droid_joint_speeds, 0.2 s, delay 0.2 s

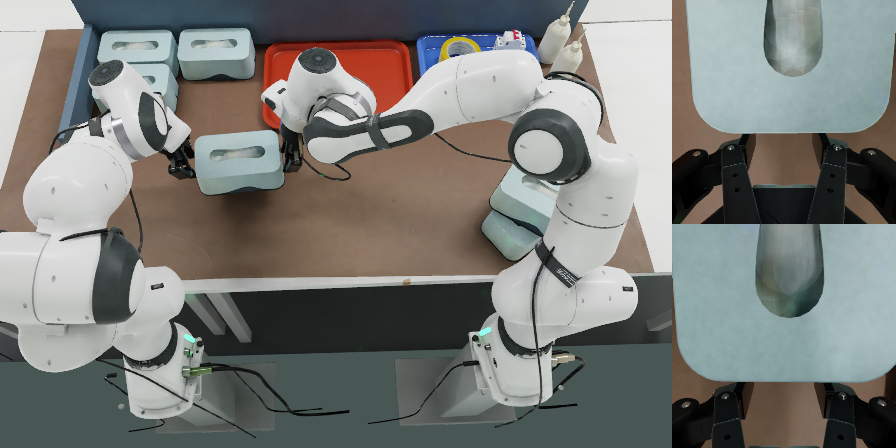R joints -2 28 56 -111 -20 138 -33, 398 114 96, -1 26 -97, 99 10 1, 52. L joints 11 -28 -22 -155 -29 129 98, 383 337 105, 3 -20 -98, -99 -10 -1, 53. Camera -292 11 1175, 43 -1 -90, -2 -100 0

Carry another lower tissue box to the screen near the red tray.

[0.35, 0.24, -0.19, 0.46, -0.08, -0.10, 0.19, 0.40, 0.08, 0.23, 0.12, 0.19, 0.10, -0.04, 0.22, 0.40]
